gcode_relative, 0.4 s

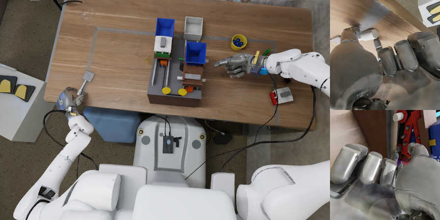R 492 -151 202, -32 90 -29, -32 18 93, 26, tips -61 -143 236, -58 -178 236, -29 -143 139, -8 -144 134, 11 -149 126. L 373 521 9, 45 -7 -89, 25 97 5, 35, tips -66 144 221, -65 189 222, -33 153 124, -12 156 120, 8 161 112. Camera 107 43 1037, 20 2 -98, 8 -100 0

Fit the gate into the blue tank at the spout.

T1 G91 G1 X0.0 Y0.0 Z0.0 A0.0 B0.0 C0.0 S28.3
T2 G91 G1 X1.5 Y-1.8 Z1.2 A-0.3 B-0.3 C0.5 S0.0
T2 M100 (thumb) 5.5 10.1 -3.0
T2 M100 (index) 4.6 -11.2 -2.9
